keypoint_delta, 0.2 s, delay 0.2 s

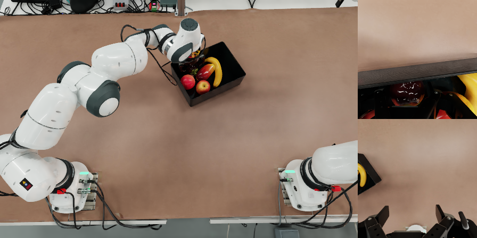R 593 574 627, 1 99 -11, 100 -1 -4, 89. L 59 1006 660, 8 99 8, 94 -10 33, 70. Camera 1034, -1 94 34, 100 1 0

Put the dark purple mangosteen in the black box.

R498501500504501501495501501 L499497500495501497504499500
